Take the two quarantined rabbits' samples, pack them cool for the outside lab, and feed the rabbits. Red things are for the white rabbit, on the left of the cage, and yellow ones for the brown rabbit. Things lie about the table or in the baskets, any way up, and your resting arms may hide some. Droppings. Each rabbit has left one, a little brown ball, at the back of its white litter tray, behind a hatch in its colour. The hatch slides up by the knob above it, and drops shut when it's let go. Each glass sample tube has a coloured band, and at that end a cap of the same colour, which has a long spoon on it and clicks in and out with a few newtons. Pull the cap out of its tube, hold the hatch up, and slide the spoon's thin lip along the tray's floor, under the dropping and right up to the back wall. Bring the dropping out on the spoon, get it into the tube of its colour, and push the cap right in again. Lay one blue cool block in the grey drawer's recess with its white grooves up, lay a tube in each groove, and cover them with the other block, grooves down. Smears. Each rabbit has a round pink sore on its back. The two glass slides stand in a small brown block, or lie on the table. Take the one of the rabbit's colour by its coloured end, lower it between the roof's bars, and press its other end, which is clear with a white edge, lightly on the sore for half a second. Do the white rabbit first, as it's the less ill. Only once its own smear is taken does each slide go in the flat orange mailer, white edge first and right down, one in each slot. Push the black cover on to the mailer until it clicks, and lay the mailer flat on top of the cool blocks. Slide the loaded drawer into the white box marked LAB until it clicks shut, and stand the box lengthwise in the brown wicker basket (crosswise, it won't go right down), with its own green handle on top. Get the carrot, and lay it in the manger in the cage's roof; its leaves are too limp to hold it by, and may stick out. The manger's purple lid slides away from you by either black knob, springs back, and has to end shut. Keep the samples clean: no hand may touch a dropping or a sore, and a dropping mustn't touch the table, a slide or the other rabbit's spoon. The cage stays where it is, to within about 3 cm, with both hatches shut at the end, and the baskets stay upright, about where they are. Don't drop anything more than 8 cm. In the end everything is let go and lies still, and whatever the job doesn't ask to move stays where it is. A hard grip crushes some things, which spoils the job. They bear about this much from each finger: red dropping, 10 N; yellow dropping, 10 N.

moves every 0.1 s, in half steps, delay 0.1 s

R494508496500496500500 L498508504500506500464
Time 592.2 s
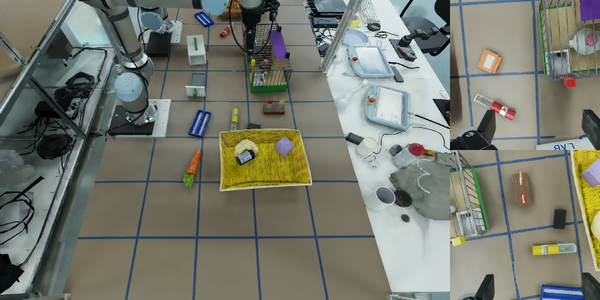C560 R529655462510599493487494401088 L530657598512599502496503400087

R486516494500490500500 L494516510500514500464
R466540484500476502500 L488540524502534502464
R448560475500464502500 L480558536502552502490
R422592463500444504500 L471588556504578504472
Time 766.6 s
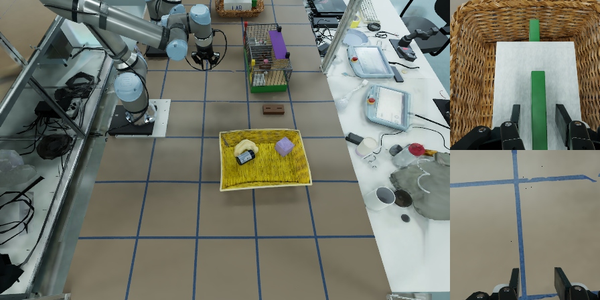C560 R478706496501598518600500495040 L524719696547588501501500400040

L498504496
L498504496
L498504496
L498504498
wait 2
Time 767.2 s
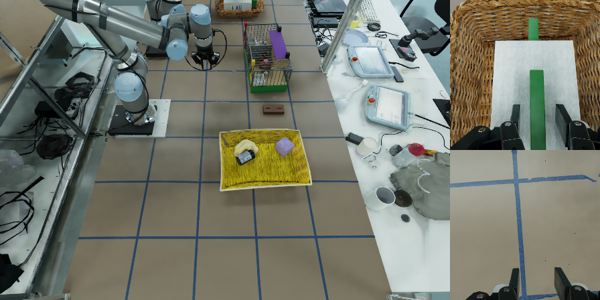C560 R478706496501598518600500495040 L524719696547588500501500400040

hold
L500490500
L500480500
L500450500
L502420502
L502392502
L502374502
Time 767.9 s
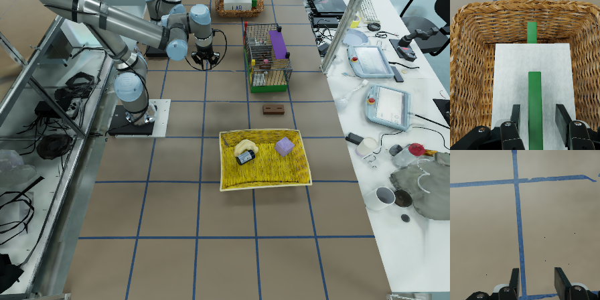C560 R478706496501598518600500495040 L524715696546589500501500400040

L502382502
L500396502
L500426502
L500452502
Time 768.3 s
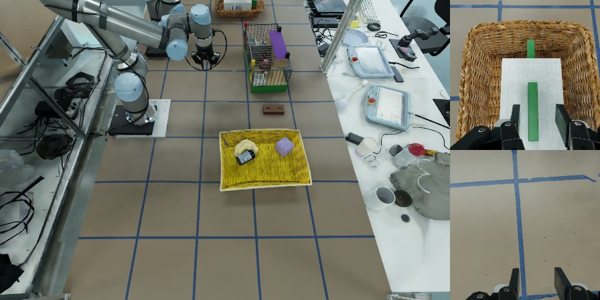C560 R478706496501598518600500495040 L524702696546589500501500400040

L500470502
L500482502
L500490502
L500496502
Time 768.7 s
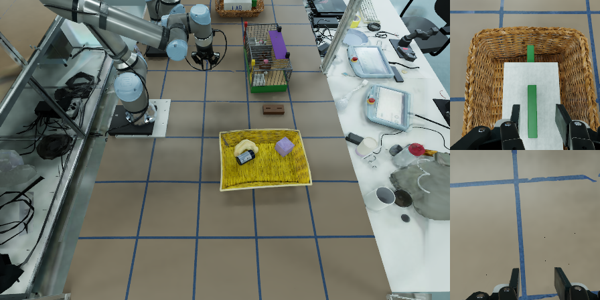C560 R478706496501598518600500495040 L524697696546589500501500400040

hold
hold
hold
hold
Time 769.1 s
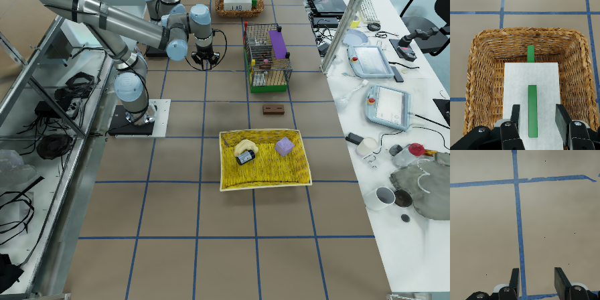C560 R478706496501598518600500495040 L524697696546589500501500400040

hold
hold
hold
hold
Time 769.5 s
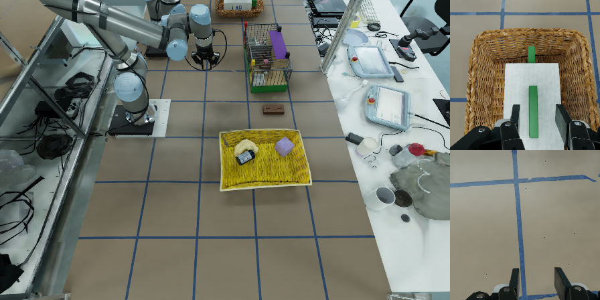C560 R478706496501598518600500495040 L524697696547588501501500400040

hold
hold
hold
hold
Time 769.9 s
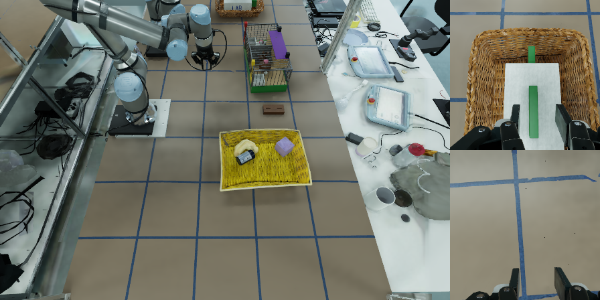C560 R478706496501598518600500495040 L524697696547588501501500400040

done
